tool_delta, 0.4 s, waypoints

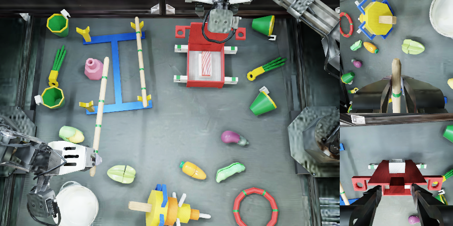R 113 698 445, -1 100 -1, 100 1 -5, 43. L -167 703 76, 48 88 -3, -88 48 5, 9. Camera 908, 0 97 26, 100 0 0

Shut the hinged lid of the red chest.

R497502508500500499501 L500500500500500500491
